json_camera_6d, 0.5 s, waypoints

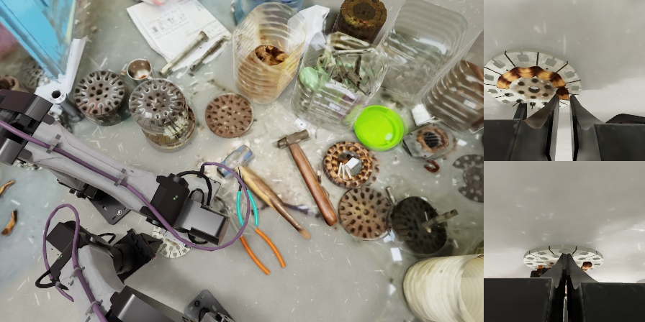R -200 196 760, 18 19 97, -59 -77 26, 0. L -132 184 757, 3 35 94, 91 39 -18, 12. Camera 799, 0 -33 -94
{"right": {"position": [-0.200, 0.196, 0.760], "rotation": [-0.789, 0.614, 0.027, -0.588, -0.767, 0.256], "gripper": 0.000}, "left": {"position": [-0.132, 0.184, 0.757], "rotation": [0.424, -0.855, 0.300, 0.905, 0.387, -0.175], "gripper": 0.012}}

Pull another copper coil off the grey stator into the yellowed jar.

{"right": {"position": [-0.198, 0.202, 0.768], "rotation": [-0.788, 0.616, 0.014, -0.588, -0.758, 0.283], "gripper": 0.000}, "left": {"position": [-0.105, 0.060, 0.636], "rotation": [0.316, -0.940, 0.127, 0.731, 0.156, -0.664], "gripper": 0.000}}
